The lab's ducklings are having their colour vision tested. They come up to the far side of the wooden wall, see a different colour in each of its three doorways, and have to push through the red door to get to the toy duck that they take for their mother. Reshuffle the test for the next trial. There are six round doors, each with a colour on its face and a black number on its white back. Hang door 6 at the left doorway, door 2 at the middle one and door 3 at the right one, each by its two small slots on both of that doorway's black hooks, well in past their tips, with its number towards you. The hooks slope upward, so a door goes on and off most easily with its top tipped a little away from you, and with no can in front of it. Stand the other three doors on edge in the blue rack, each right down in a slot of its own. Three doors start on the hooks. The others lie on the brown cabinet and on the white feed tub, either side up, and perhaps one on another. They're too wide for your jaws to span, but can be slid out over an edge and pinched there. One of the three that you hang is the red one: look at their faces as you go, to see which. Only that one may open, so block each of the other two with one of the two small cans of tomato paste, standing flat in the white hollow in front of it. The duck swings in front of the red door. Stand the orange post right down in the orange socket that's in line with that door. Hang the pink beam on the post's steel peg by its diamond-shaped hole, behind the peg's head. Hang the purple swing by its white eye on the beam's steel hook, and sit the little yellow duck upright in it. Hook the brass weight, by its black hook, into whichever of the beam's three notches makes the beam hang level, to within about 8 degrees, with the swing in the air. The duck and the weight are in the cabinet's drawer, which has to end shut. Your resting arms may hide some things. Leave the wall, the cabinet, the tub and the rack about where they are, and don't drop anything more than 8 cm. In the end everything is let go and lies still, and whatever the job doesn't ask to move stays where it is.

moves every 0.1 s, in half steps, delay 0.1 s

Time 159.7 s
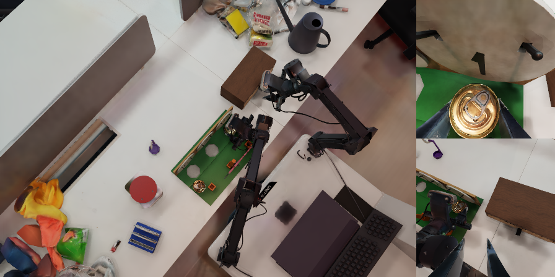C576 R558819377438578511529509595028 L523865353436568536551502586053

R551510544511534501500 L508404480504506494490
R538508536508528499500 L505424484505504496490
R532508531508524499500 L503432478503506497490
R534508531507524502500 L500428470503508497490
R537508534509526501500 L500416468507510496490
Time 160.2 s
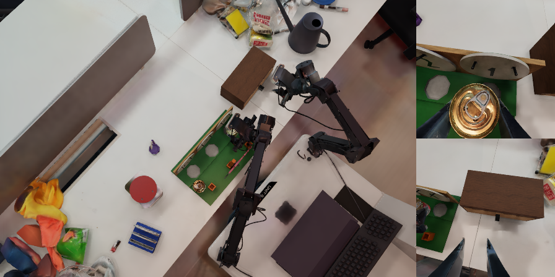C576 R567821384443577529548503588028 L524850348442572538554500584053

R525506525507520502500 L500432481508508497490
R511504513504510501500 L497442478508510499490
R503502508 L492442465508512499490
R500502506 L489424461512514498490
R501502504 L492436482514510497490
